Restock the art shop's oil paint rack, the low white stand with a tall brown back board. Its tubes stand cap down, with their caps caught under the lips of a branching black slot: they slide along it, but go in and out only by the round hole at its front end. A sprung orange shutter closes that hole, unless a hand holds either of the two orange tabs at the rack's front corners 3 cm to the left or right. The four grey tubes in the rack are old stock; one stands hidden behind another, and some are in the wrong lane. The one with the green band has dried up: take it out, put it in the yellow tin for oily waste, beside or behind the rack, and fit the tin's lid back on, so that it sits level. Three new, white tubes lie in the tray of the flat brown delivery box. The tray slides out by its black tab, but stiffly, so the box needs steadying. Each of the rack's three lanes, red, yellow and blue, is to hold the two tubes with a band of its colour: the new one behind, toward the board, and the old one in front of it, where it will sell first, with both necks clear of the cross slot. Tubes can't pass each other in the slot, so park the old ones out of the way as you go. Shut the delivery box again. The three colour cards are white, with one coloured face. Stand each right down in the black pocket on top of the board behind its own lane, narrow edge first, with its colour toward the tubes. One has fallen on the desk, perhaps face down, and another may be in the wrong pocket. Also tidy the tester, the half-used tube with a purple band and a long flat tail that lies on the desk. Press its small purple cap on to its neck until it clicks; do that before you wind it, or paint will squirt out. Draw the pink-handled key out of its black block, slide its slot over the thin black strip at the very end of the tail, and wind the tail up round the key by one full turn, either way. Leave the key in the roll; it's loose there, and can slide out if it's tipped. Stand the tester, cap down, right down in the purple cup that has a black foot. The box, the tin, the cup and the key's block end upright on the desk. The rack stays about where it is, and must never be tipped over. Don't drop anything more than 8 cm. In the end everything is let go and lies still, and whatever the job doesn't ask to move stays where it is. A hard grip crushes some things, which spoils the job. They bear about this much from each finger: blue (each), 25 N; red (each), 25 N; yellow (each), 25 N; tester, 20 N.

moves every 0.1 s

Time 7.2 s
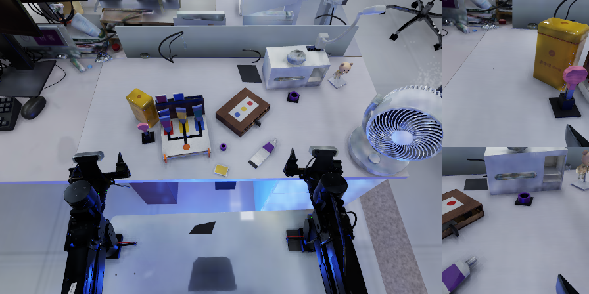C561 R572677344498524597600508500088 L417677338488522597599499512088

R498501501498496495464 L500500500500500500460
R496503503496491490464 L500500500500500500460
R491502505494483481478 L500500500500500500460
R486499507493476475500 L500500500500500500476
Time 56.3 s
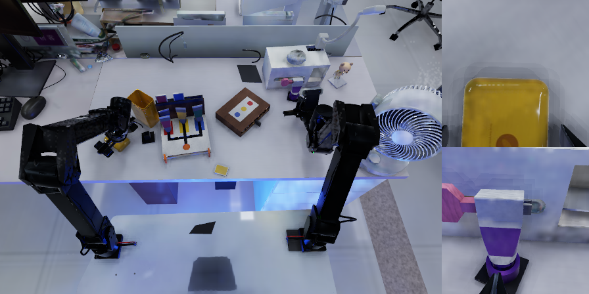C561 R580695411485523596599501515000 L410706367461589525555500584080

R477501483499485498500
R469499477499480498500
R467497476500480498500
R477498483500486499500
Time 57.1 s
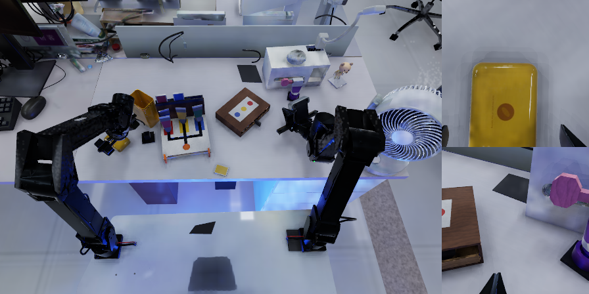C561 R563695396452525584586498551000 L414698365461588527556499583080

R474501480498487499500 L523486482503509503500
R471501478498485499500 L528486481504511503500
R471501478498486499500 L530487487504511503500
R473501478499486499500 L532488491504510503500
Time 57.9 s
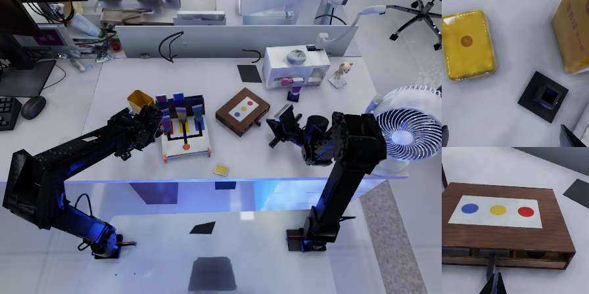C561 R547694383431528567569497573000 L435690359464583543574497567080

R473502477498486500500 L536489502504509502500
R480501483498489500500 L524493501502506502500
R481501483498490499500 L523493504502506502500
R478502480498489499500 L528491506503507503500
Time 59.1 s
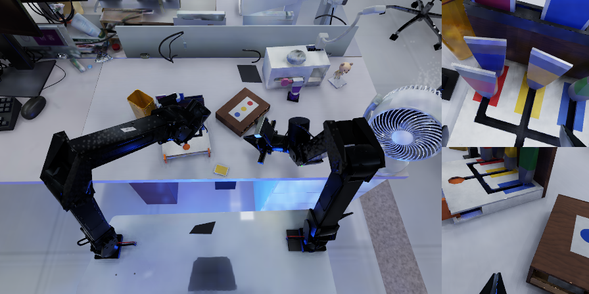C561 R525694364411533532533498594000 L470680369474575561591497542080

R478500480498486500500 L531492516504508503500
R484500484498489500500 L524493512503507502500
R487500486498491500500 L519494513502505502500
R489500487498492500500 L517494513502505502500
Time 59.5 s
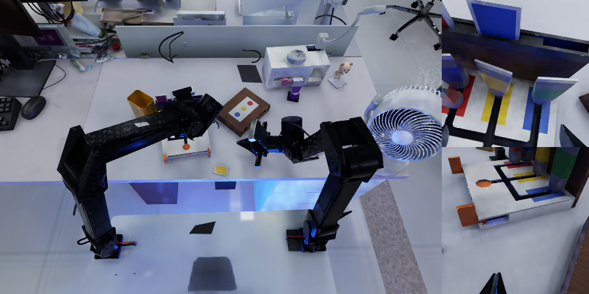C561 R519694359408534521521498598000 L479677374478572566594498534080

R489499488498492500500 L515496511502505502500
R491499490498493500500 L513496509502504501500
R493499491498494500500 L511496509502503501500
R494499491498495501500 L509497507502503501500
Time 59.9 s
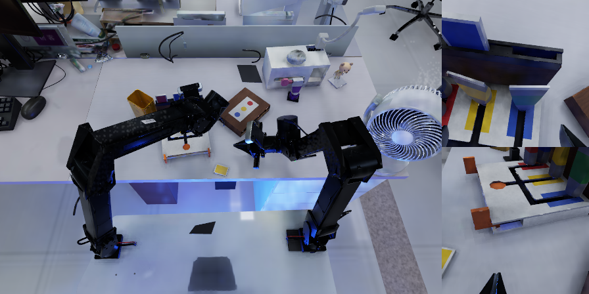C561 R517695357407535514515499599000 L483676378480571568595499530080

R494499492498496501500 L507497506501503501500
R494499492499496501500 L507497506
R495499493499496501500 L508497506501502500500
R495499493498496501500 L507499504
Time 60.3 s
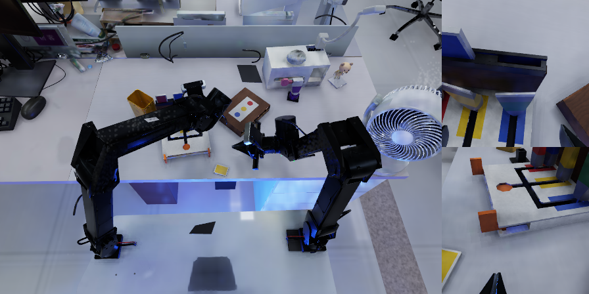C561 R515694355407535512512498599000 L486676380481570569596499528080

R496499494498496501500 L505499503501502501500
R497500494498497500500 L503499502
R498500495498498501500 L502499502
R498500496 L502499502
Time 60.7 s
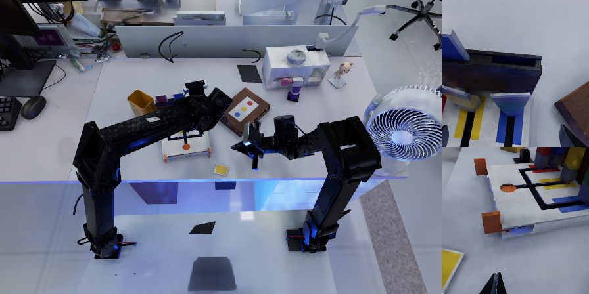C561 R515694355407535510510498599000 L486676380481570569596500527080

R498499496 L502499501
R498500496 L501499501
R499500497
R500501497
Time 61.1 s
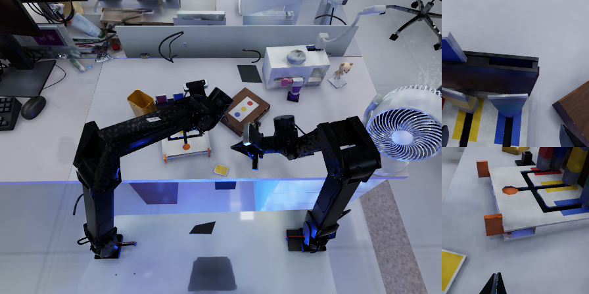C561 R514694354406534509509498600000 L487675380481569570596500527080

R500501498
hold
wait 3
L500499500500500500492
L500499500500500499492
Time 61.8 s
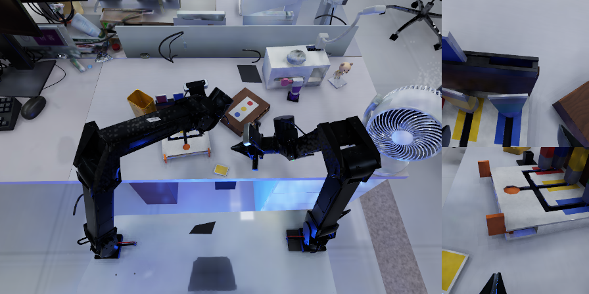C561 R514694354406534509509499600000 L487676380481569570596500526075

L500499500500500499484
L500500500500500500484
L501499500500500500484
L500499500500500500490
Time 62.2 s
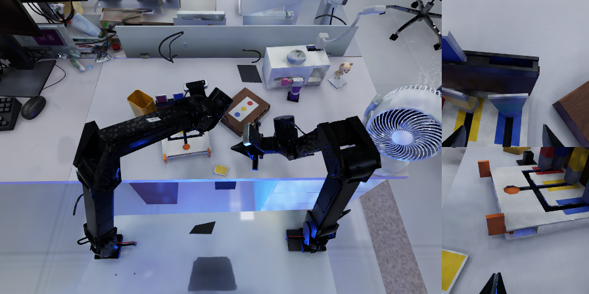C561 R514694354406534509509499600000 L487676380481569570596500526053

hold
hold
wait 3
L500507507500499500500
L499512513499497500500
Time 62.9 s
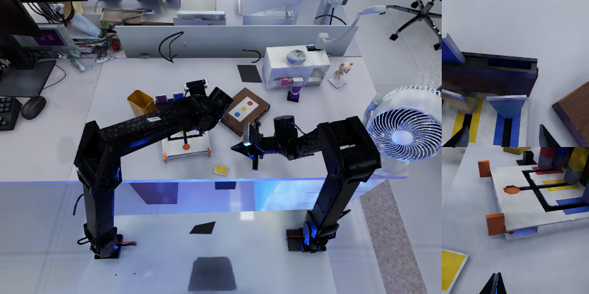C561 R514694354406534509509499600000 L487676382481569570596500527050

L499513512
L498512509
L500510509
L501511509
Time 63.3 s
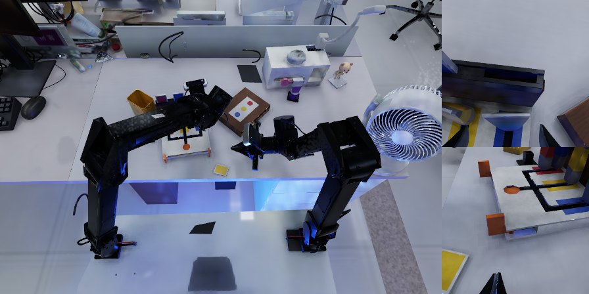C561 R514694354406534509509500600000 L485680385479569569596500529050

L501509506
L501507505
L501508505
L501510506
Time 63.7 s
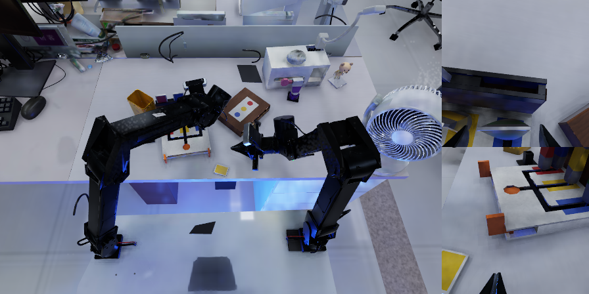C561 R514694354406534509509500600000 L485682387479569569596500529050

L501510506
L501508505
L501506503
L502504501
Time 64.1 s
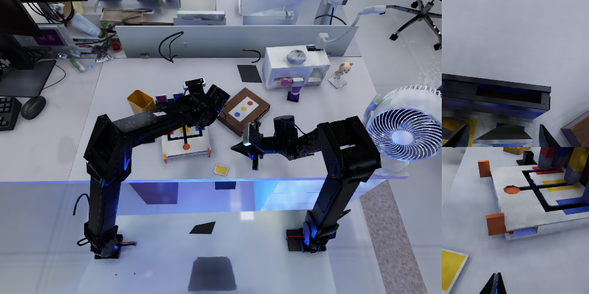C561 R514694354406534509509500600000 L484683389479569569596500529050

L502504500
L502504500
L502504500
L501504500
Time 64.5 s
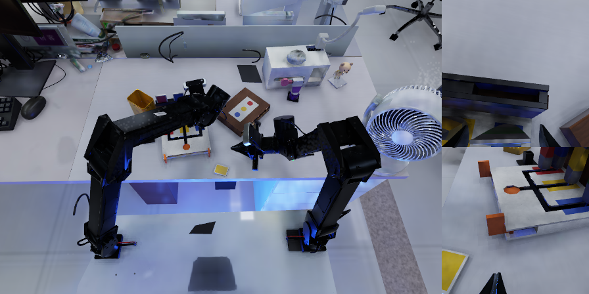C561 R514694354406534509509500600000 L485684389479570569596500529050

L501502500
hold
hold
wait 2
L500501500500499500492
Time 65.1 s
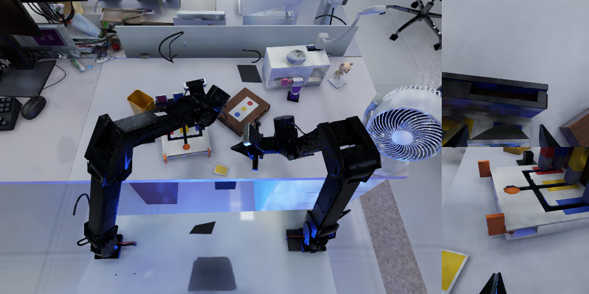C561 R514694354406534509509500600000 L485684389480570569596500529049

L500500500500499500492
L500499500500499500484
L499498500501499500484
L499499500501500500484
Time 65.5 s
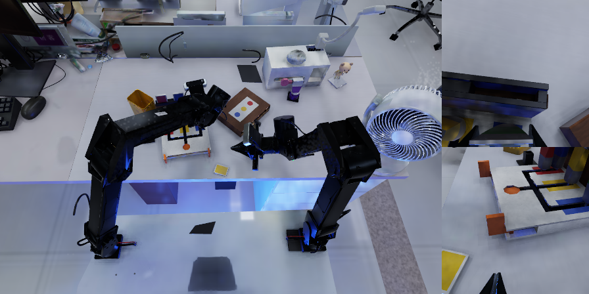C561 R514694354406534509509500600000 L485684389479570568596500529035

L499499500501500500484
L500499500500500500492
L500499500500500500492
L501499491500501500492
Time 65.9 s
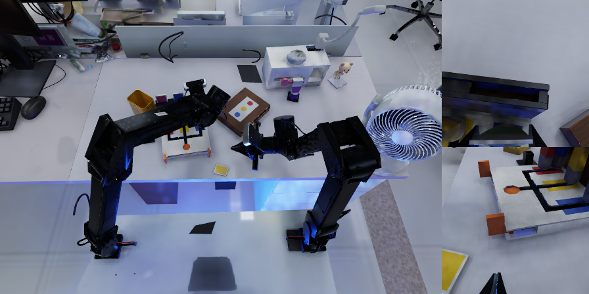C561 R514694354406534509509500600000 L485684389479570569596500529035

L502499482500503500490
L503499477500505500490
L503499477500505500490
L503498478500505500490
